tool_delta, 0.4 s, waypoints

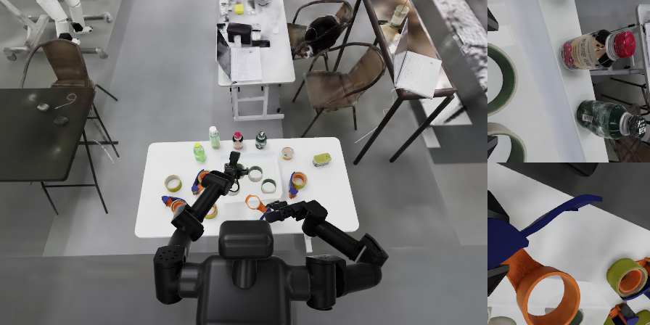R 106 1352 472, -53 82 22, -26 -41 88, 44. L -55 1398 757, 22 68 70, 96 0 -29, 98. Camera 1474, -2 87 49, 100 2 0

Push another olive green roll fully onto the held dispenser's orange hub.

R500500500500500500456 L513488461501500500508
